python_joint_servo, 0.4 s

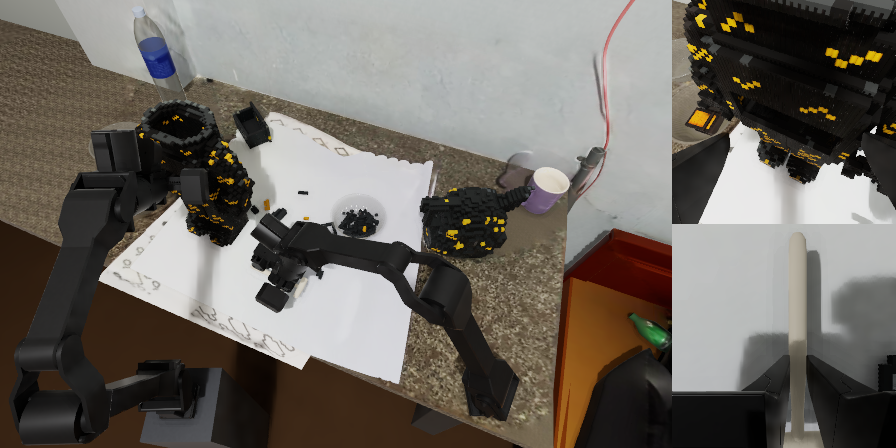R joints 58 125 95 -38 -2 -6, 261 117 45, 16 33 -93, 90 -43 0, 8. L joints 1 70 73 -43 0 1, 355 316 290, 77 1 -64, 1 -100 -1, 86. Camera -133 -1 861, 56 -1 -83, -1 -100 1
right.servo_j([1.009, 2.186, 1.656, -0.671, -0.041, -0.109])
right.gripper.move(0.008)
left.servo_j([0.016, 1.217, 1.279, -0.751, -0.002, 0.017])
left.gripper.move(0.086)

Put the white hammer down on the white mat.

right.servo_j([1.007, 2.165, 1.642, -0.677, -0.042, -0.111])
right.gripper.move(0.001)
